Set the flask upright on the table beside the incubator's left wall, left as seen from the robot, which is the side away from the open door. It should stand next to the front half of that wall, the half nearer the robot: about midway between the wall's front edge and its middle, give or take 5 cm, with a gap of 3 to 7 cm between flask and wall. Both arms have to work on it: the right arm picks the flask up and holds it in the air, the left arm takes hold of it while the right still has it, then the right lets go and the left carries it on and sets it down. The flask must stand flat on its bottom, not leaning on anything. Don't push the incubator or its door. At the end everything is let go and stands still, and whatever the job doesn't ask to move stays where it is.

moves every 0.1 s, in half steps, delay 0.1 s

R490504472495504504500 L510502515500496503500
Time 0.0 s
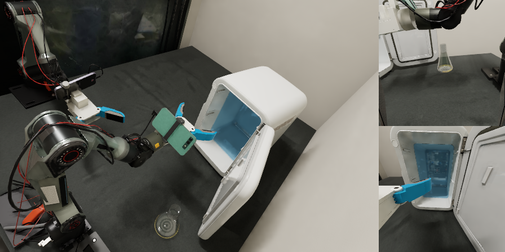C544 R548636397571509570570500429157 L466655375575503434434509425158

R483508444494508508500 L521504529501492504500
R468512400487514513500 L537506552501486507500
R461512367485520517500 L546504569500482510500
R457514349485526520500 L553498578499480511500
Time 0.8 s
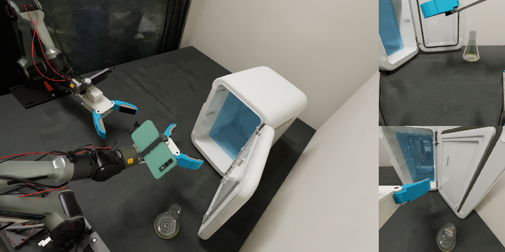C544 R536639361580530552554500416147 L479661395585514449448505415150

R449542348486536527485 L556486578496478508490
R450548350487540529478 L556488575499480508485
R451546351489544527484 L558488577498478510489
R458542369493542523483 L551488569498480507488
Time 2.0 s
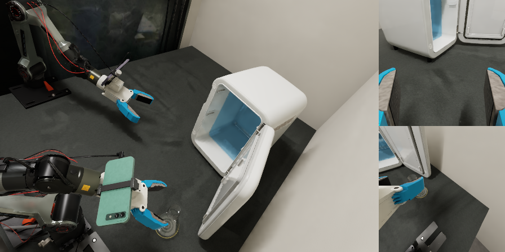C544 R521654315582557509510500401099 L496662420592525470469502405119

R499496493 L506490501
R499496496 L503492500
L502496499
hold
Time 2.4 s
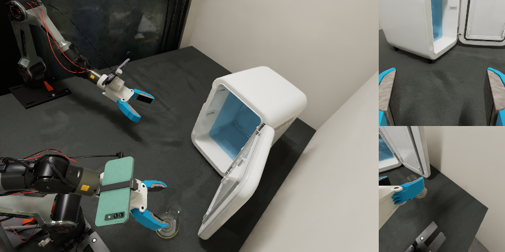C544 R521653314582557508509500400099 L497661421593524471470501405119

hold
hold
hold
R525528505
R550556508
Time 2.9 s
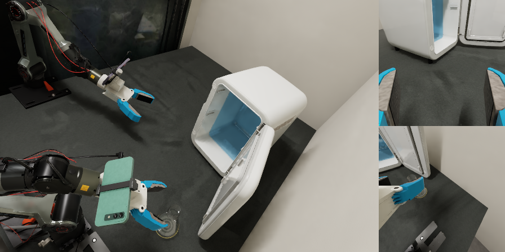C544 R521654314582557508509500400099 L497661421593524471470501405118

R569570511500500500480
R574564512502500499480
R563538511502500496485
R550518508501498494493
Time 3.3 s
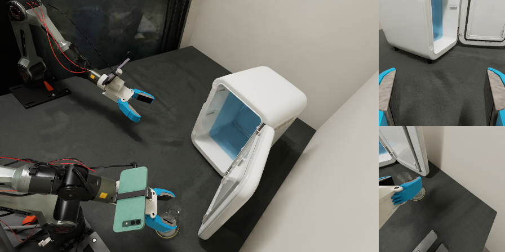C544 R530665315581559507509500400078 L497661420593524471470501405118

R531506506499498496460
R515504503500498497460
R505506503500500500460
R501506502500500500461
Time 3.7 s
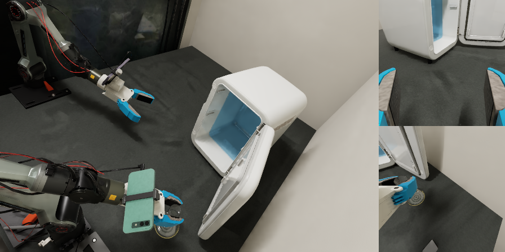C544 R535665316582557508509500400040 L497661420593524471470501405118

R501506502500500500461
R501506502500500500461
R501484507500498500490
R498462510
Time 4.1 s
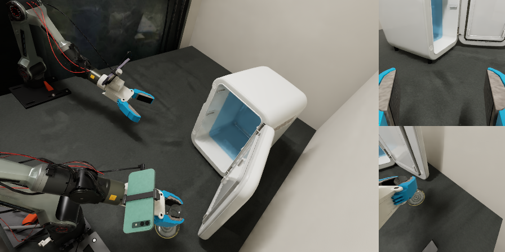C544 R535666316582557508509500400040 L497661420593524471470501405118

R492430548501484502490
R489408584500470500490
R486402622502458496490
R482414643502450493490
